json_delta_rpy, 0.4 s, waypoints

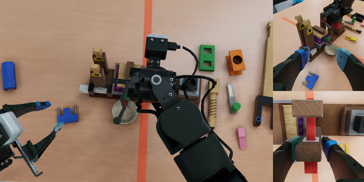R 305 -19 102, 32 1 -95, -7 -100 -3, 27. L 206 171 192, 59 -77 -25, -80 -59 -6, 40. Camera 44 4 914, 29 1 -96, 3 -100 0

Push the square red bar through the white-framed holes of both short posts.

{"right": {"position": {"x": -2.5, "y": -0.6, "z": -0.8}, "rotation": {"roll": 0.1, "pitch": -0.1, "yaw": 0.0}, "grip": 0.18}, "left": {"position": {"x": -0.1, "y": 0.1, "z": -0.2}}}
